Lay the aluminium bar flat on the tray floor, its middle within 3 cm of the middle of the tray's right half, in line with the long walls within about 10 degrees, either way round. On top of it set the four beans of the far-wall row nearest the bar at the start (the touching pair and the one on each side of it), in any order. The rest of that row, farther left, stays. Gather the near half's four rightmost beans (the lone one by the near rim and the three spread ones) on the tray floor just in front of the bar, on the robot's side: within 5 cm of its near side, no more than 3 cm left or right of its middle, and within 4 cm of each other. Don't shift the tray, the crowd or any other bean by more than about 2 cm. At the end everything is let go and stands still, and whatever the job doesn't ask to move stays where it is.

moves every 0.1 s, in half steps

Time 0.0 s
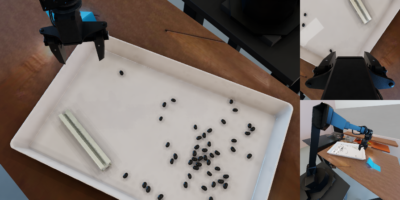C562 R473614332505599486599496510056

R501506475516486504500
R496514455532474512500
R499522415522452511500
R504526387507438504500
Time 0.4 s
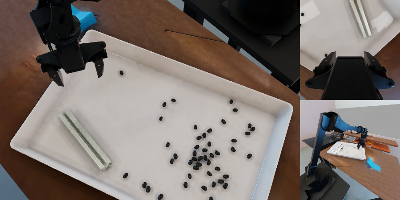C562 R472616321501600498594500534056

R500528396502442501500
R499530407502448501500
R497528437502464501500
R496524457502476501500
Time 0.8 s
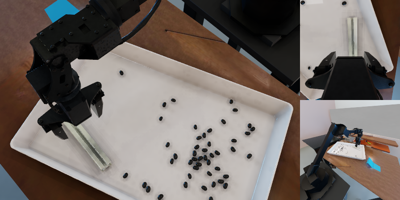C562 R473620304502600499577499563056

R494518479502492501500
R494518487
R495512495
R495506497
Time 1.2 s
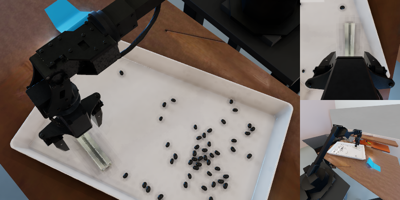C562 R473622301502600499575499566056

R494502500
R494502502
R494502502
R494504502
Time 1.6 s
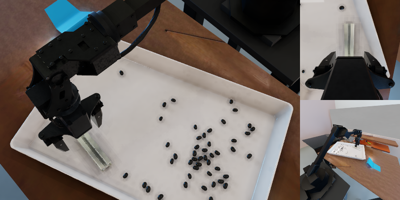C562 R473622301502600499576499565056

R494504502
hold
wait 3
R498506501
R501512502501502502500
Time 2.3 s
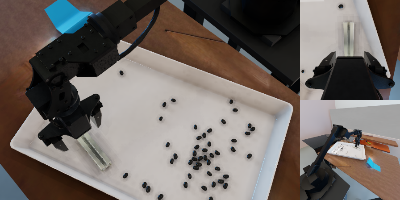C562 R473623302502600500576499565056

R502514501
R502516501
R500514500
R502514499
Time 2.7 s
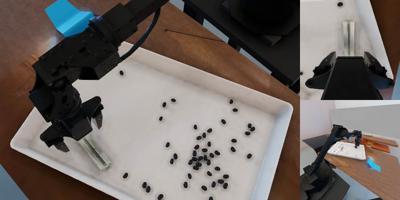C562 R473626302501600500577499564056

R502516499
R502516499
R502518499
R502518499
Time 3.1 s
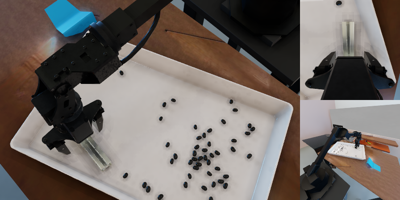C562 R472628302501600500577499564056

R504516501
R502516499
R502516499
R502516499
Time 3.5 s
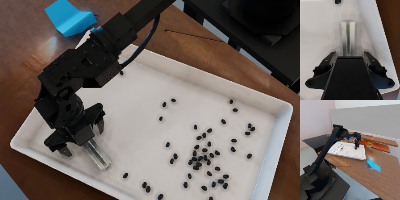C562 R472631302501600501577499564056

R502516499
R502518499
R504518501
R500500500
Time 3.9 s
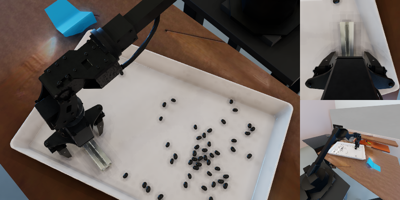C562 R472632302500600500577500564056

R500500500
R502508501
R502508501
R501508502
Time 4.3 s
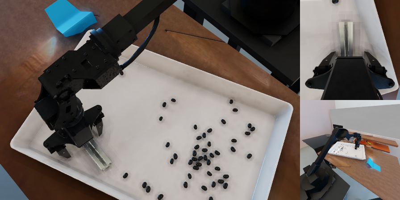C562 R472632301500600500577500564056

R498502507499500498460
R495494512498502494460
R494494510499502496460
R495498505498500501478
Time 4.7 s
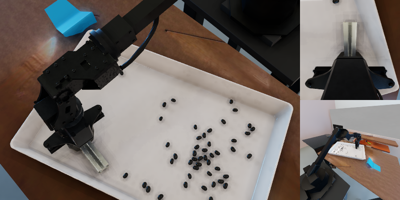C562 R472632302501600500577500564020

R499482502498500501481
R498462501496500501481
R509458525496478501481
R521454546497458503490
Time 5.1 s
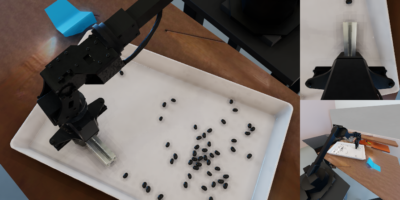C562 R475629305503600502568497574020

R526470563497456503490
R526496572497456503490
R517514553498468501490
R507516531498480501490
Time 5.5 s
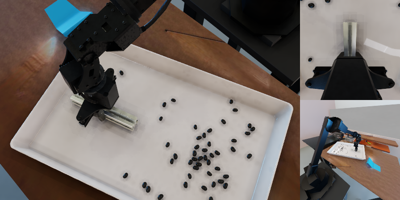C562 R480631315503600502543497590020

R500510516497490503490
R502506514
R499502511
R496500509
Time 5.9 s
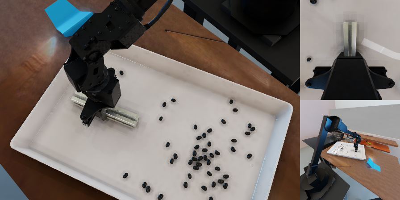C562 R480632316501600500540500592020

R498498509
R498498509
R498498509
R500498506
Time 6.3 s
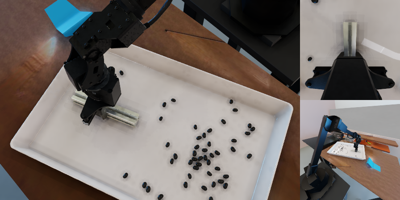C562 R480631317501600500540499592020

R497498505
hold
hold
hold
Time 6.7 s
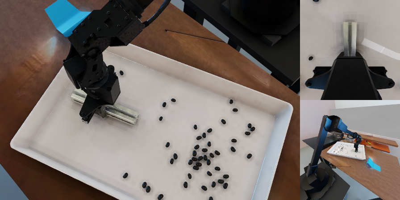C562 R480631317501600500541499591020

hold
R501498498499500498517
R499492498499500498517
R499472498500500500513
R501450496
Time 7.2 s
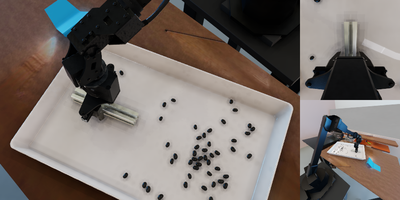C562 R480630317502600500541499591036

R514454461500498500489
R529468424500498500489
R541492401500498500494
R552504382500494500500
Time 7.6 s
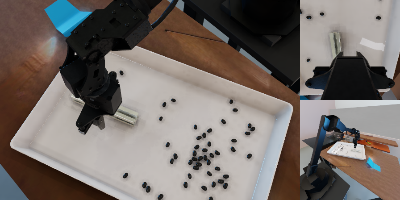C562 R483623306500600498544501590025

R551516392503492497500
R544518405502494499500
R535520430
R526518451
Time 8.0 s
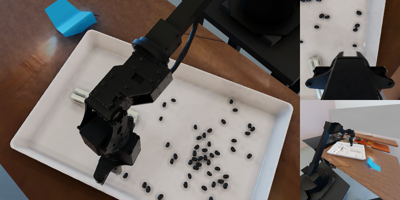C562 R489626290501600499543501590025

R518524466
R511528474498498501500
R513530486
R515528494502498499500
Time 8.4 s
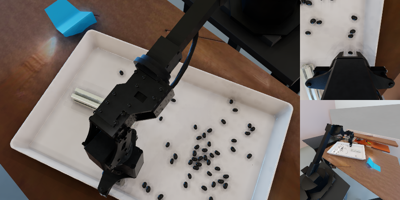C562 R490631288501600499543501590025

R515518494
R512508490
R510506493
R510506493
R512506492
R510506493
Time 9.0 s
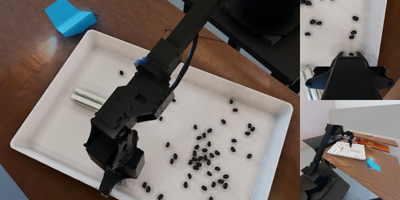C562 R490631288501600499543500590025

R509504493
R510506493
R507504494
R504504499
